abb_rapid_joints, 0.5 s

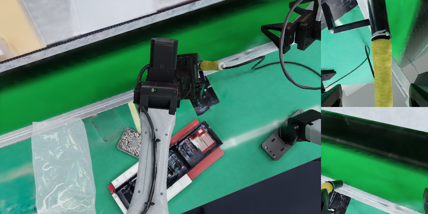R joints -18 52 64 -47 -16 -10, 277 -352 309, 84 2 -55, 1 -100 -2, 98. L joints -45 126 118 -43 35 -105, 322 -156 193, -6 -76 -64, 75 -46 48, 69. Camera 206 82 760, 19 -16 -97, -65 -76 0
T_ROB_R: MoveAbsJ [-18.2,51.8,64.3,-47.2,-16.3,-10.1], vmax, fine, tool0;
T_ROB_R: g_MoveTo 98.2;
T_ROB_L: MoveAbsJ [-45.3,126.3,117.7,-43.4,35.2,-104.6], vmax, fine, tool0;
T_ROB_L: g_MoveTo 69.0;

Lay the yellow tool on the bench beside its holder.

T_ROB_L: MoveAbsJ [-45.7,127.2,119.5,-41.9,36.6,-105.8], vmax, fine, tool0;
T_ROB_L: g_MoveTo 68.0;
